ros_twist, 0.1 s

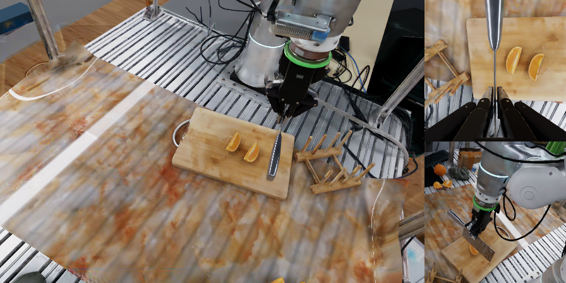R 327 174 192, -3 6 -100, 22 -97 -6, 5. Camera 853 200 693, -57 -22 -79, -49 86 12

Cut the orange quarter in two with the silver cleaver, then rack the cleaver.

twist: {linear: {x: -0.061, y: 0.265, z: 0.012}, angular: {x: 0.20, y: 0.12, z: 1.07}}
gripper: {position: 0.000}
